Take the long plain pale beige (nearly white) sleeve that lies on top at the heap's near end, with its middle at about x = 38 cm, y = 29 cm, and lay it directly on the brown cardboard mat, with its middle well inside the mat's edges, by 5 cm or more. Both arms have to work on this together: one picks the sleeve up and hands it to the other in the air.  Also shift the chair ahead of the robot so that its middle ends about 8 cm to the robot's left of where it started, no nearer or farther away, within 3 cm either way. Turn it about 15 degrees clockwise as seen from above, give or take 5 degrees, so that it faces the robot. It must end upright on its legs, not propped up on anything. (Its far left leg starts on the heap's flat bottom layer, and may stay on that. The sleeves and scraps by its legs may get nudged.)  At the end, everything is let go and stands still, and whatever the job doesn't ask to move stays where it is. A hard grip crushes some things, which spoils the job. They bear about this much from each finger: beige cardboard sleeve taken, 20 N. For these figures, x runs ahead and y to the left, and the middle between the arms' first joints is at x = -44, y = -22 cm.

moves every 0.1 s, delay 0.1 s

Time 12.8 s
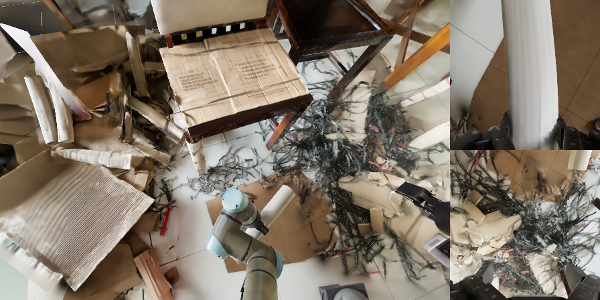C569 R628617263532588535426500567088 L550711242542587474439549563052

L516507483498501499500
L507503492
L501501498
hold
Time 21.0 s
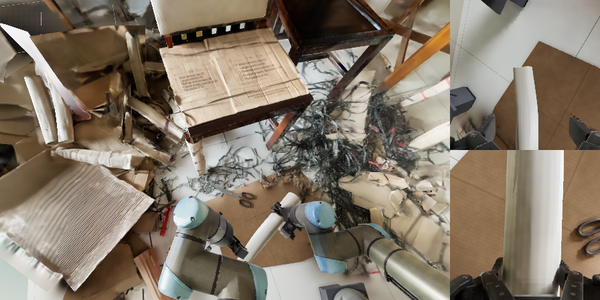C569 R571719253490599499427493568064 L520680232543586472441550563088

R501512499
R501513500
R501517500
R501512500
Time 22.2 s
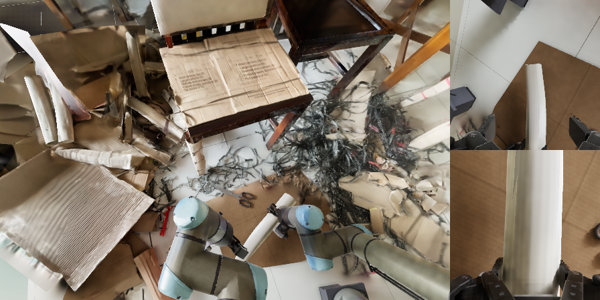C569 R571733253492600501426493567064 L520680232543586472441550563088

R501510500
R501508500
R501509500
R501508500
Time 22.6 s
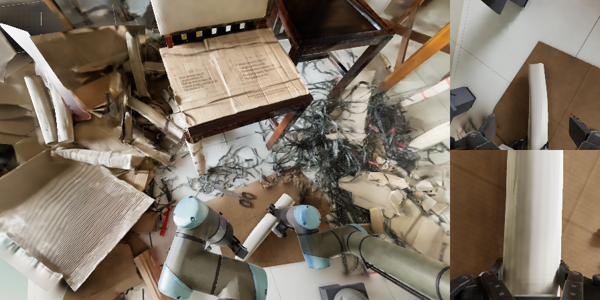C569 R571737253492600501426493567064 L520680232543586472441550563088

R501505500
R501502500
R501500500500500500524
R501500500500500500524
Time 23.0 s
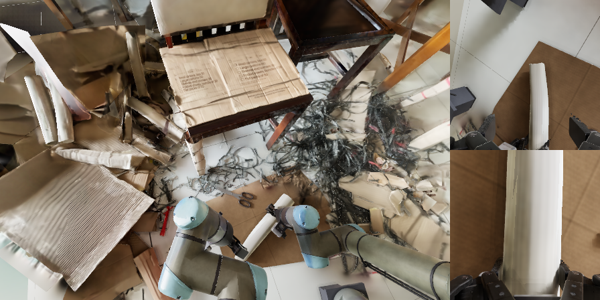C569 R571738253492600501426493567064 L520680232543586472441550563088

R501500500500500500523
R501500500500500500512
hold
hold
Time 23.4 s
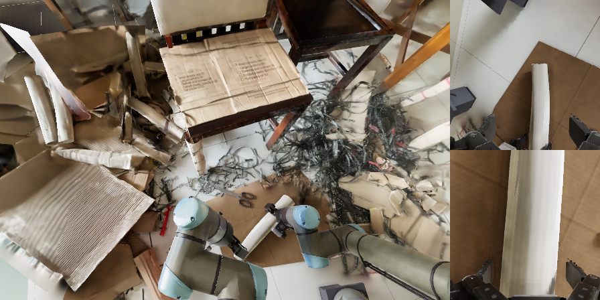C569 R571738253492600501426493567087 L520680232543586472441550563088

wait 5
R500493500
R501487500
R501477499
R502472499
R502467499
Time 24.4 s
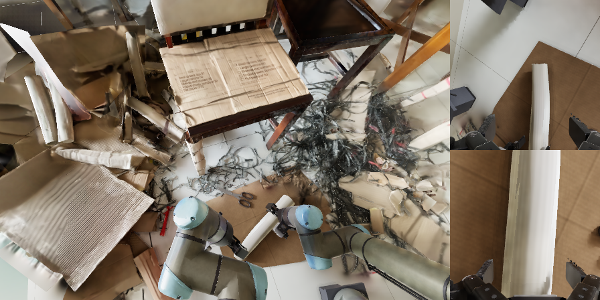C569 R572731253492600501426493567087 L520680232543586472441550563088

R503468499
R502479500
R501491500
hold
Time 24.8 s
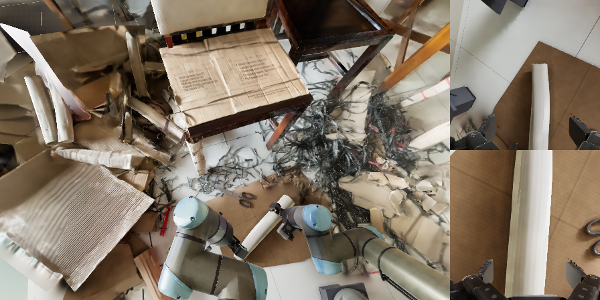C569 R572723253492600501426493567087 L520680232543586472441550563088

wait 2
R500495509503497499500
R501490517506494498500
R503480531512490497500
R505475537514488496500
